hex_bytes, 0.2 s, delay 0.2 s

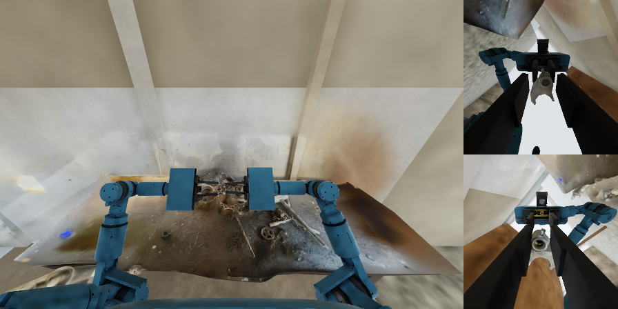R -12 356 387, -100 0 0, 0 71 -71, 20. L -61 359 387, 100 0 0, 0 -70 71, 31. Base. Camera 697, 0 49 87, 100 0 0

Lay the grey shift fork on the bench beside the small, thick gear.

800800800800800800CF480681482B7F880C808948800800800
